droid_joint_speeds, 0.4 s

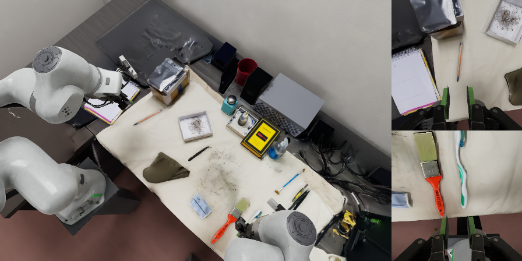R joints 52 -32 -55 -165 -29 127 29, 276 -269 120, -21 3 -98, -4 -100 -2, 32. L joints 4 -48 11 -174 3 143 19, 338 354 225, 30 -4 -95, -15 -99 0, 29. Camera 224 -91 987, 24 22 -94, 67 -74 0

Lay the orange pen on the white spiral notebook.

[0.23, 0.06, -0.04, 0.38, 0.15, -0.25, -0.05, 0.63, -0.12, 0.52, 0.15, -0.03, 0.08, 0.42, 0.07, 0.66]
